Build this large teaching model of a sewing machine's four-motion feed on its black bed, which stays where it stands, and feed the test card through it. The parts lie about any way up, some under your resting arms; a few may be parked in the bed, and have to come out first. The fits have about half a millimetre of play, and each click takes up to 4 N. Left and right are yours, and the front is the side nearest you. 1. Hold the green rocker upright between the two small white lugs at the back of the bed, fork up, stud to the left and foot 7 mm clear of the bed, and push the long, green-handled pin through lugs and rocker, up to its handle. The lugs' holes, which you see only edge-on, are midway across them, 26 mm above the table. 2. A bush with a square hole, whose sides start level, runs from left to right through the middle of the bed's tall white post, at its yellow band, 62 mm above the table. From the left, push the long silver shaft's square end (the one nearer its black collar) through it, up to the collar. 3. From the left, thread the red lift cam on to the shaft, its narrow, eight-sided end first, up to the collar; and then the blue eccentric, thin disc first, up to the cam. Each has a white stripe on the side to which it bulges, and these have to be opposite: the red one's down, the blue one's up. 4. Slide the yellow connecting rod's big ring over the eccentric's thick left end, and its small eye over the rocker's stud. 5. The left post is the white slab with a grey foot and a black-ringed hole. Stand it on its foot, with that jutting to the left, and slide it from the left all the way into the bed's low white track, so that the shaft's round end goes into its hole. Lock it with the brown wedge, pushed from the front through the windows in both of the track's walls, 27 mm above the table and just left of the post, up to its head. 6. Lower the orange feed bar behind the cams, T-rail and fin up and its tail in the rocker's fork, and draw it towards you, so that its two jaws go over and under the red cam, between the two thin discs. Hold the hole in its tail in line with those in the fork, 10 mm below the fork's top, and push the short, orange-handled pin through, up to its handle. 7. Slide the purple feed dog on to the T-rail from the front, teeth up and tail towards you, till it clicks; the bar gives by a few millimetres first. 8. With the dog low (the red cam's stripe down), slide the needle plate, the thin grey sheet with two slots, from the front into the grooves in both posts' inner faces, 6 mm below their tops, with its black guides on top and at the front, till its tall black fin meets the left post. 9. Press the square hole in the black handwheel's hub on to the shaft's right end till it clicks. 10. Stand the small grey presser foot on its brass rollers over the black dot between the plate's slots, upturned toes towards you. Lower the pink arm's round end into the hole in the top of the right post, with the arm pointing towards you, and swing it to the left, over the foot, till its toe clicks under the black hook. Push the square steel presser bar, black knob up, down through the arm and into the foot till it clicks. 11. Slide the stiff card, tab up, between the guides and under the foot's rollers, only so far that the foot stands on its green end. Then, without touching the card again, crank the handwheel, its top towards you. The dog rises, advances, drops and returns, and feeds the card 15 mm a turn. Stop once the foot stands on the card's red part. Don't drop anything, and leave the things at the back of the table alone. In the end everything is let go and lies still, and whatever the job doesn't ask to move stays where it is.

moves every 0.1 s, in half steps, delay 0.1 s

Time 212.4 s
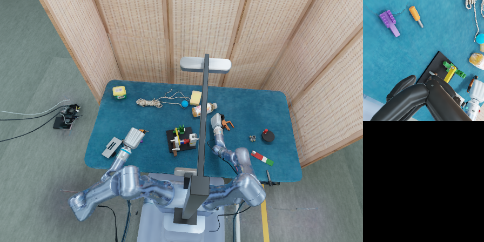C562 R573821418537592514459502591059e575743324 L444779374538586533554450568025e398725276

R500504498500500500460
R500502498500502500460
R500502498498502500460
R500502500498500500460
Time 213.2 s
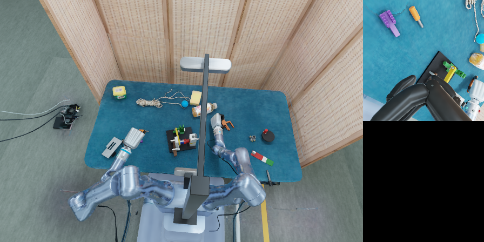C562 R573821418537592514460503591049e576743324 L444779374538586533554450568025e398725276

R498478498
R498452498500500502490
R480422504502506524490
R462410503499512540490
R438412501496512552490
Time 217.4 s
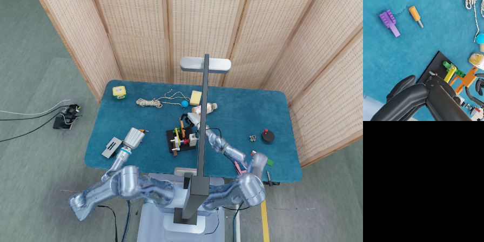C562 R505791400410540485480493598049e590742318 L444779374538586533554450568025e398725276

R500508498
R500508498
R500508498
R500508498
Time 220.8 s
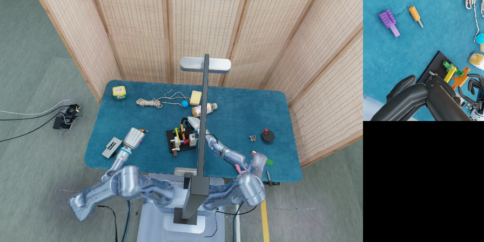C562 R505797396409540485481494598049e590742317 L444779374538586533554450568025e398725276

R502500496
R502500496
R502500496
R502500496
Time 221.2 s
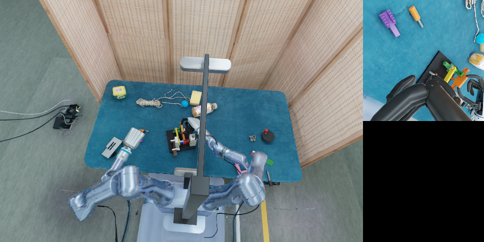C562 R505797395410540485481493598049e591741318 L444779374538586533554450568025e398725276

R502500496
R503500490
R503502486
R503504488e508492505
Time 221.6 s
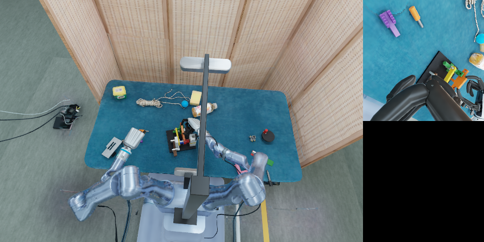C562 R505797394410540485481493598049e592741317 L444779374538586533554450568025e398725276

R503502488496500498490e509484513
R501502488496498496490
R501502492
R502500494498500500490
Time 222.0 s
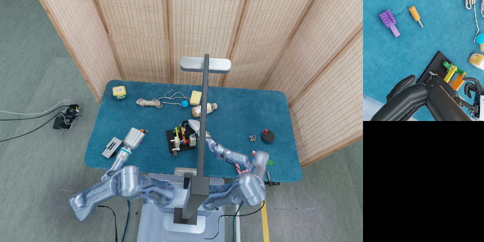C562 R506798391410540484481496598049e593739318 L444779374538586533554450568025e398725276

R502500494
hold
Re503492508
Re501492508
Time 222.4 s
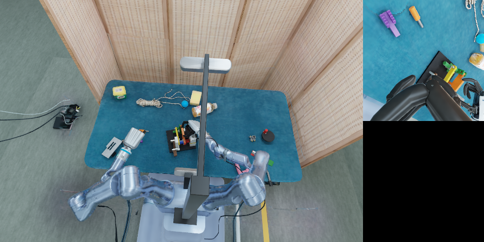C562 R506798390410540484481497598049e594739319 L444779374538586533554450568025e398725276

hold
hold
hold
hold
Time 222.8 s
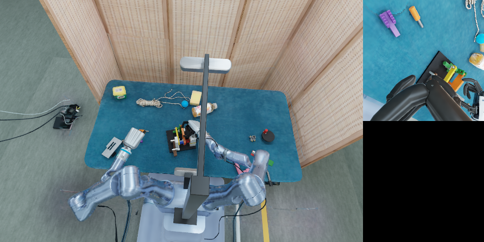C562 R506798390410541483480497598049e594738319 L444779374538586533554450568025e398725276

hold
L487516517489494493500
L476530532477488486500
L460548551466482478500
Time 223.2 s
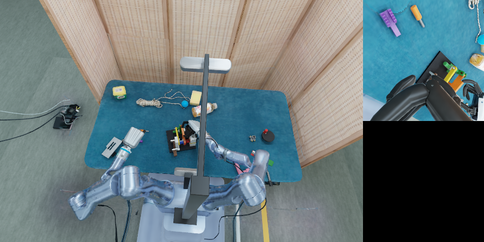C562 R506798390410540484481497598049e594738319 L442783377541587528548453574025e397725279

L453558562460480475500
L445564570456476475500
L447566572454476473500
L451568568456478473500
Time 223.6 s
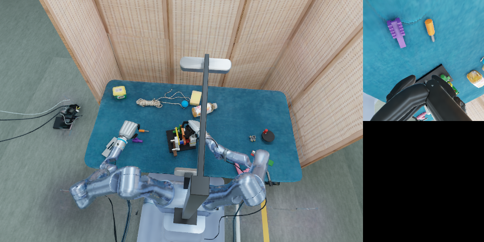C562 R506798390410540484481497598049e594738319 L432796391557582508527472592025e396725291

L453566566460478477500e507498594
L464562553467482482500e516502585
L477560542473488486500
L496554524483494493500
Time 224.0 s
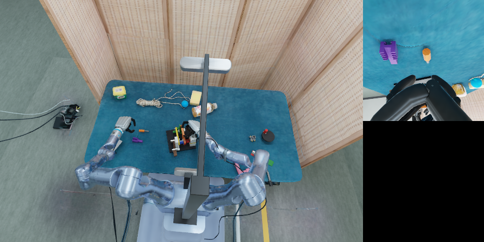C562 R506798390410540484481497598049e594738319 L425807401569573499511492599025e398725306

L505544514492498499500
L514532503
L510522499
L508510499
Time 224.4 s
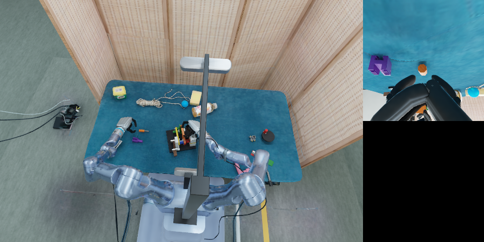C562 R506798390410540484481497598049e594738319 L426815404571571496508497600025e402728314

L502504500
hold
hold
hold
